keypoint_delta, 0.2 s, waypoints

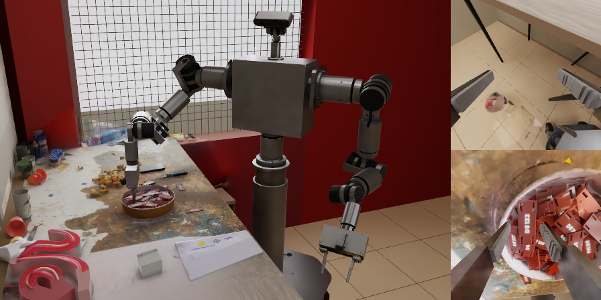R -378 793 1601, -1 100 0, -12 0 99, 37. L 355 853 1161, -36 66 -66, -88 0 48, 78. Base. Camera 874, 0 34 94, 100 0 0

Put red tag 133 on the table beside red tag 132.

R499504499500501510502499501 L500500500501499499501499500 B500500500
